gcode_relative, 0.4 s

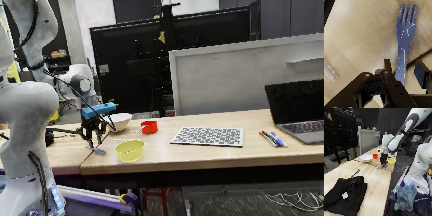R 335 39 35, 0 -1 -100, -92 39 -1, 37. Camera -376 -596 375, 90 37 -23, 36 -93 -11

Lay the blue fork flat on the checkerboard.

G91 G1 X-0.4 Y-0.2 Z-11.2 A0.3 B-0.2 C0.2 S37.6
